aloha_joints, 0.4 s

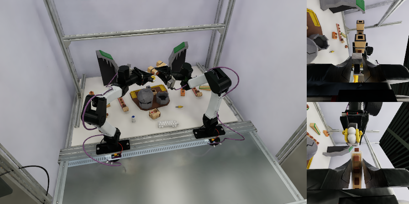R joints 25 90 44 63 -61 -80, 321 -16 300, 6 99 16, -10 -15 98, 31. L joints -30 67 46 15 26 -78, 284 29 294, 58 -81 -10, -9 -18 98, 30. Camera -687 178 999, 72 -13 -69, -18 -98 0
[-0.518, 1.172, 0.811, 0.269, 0.445, -1.353, 0.35, 0.430, 1.570, 0.769, 1.102, -1.064, -1.403, 0.37]

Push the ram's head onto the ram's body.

[-0.519, 1.169, 0.820, 0.295, 0.405, -1.356, 0.00, 0.428, 1.569, 0.770, 1.109, -1.010, -1.395, 0.00]
